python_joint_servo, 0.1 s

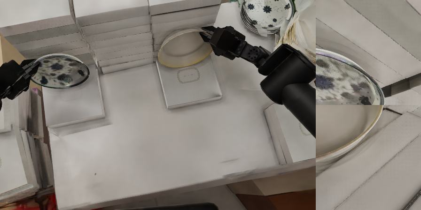R joints -58 -42 67 -73 -27 11 19, 668 -171 196, 69 52 -50, 72 -48 49, 6. L joints -30 58 -31 -86 19 16 -30, 598 356 200, 73 -38 -57, -66 -61 -44, 4. Camera 221 14 987, 28 -2 -96, -8 -100 0
right.servo_j([-1.016, -0.729, 1.174, -1.268, -0.464, 0.184, 0.325])
right.gripper.move(0.006)
left.servo_j([-0.515, 1.016, -0.539, -1.509, 0.330, 0.279, -0.526])
left.gripper.move(0.004)

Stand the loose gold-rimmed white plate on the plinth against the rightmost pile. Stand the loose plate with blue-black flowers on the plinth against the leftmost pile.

right.servo_j([-1.015, -0.722, 1.177, -1.256, -0.459, 0.179, 0.322])
right.gripper.move(0.000)
left.servo_j([-0.565, 0.965, -0.564, -1.416, 0.290, 0.241, -0.543])
left.gripper.move(0.000)
